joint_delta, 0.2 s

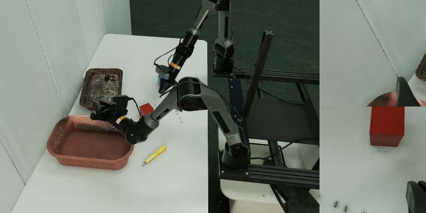R joints 38 100 -40 -22 0 16, 297 -79 83, 42 36 -83, 66 -75 1, 3. L joints 5 121 -63 51 -64 -1, 519 190 220, 77 -64 -4, -59 -68 -44, 30. Camera 215 966 968, 6 -73 -69, -100 -9 1

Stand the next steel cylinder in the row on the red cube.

R483508511454405494498 L448449600410500499501
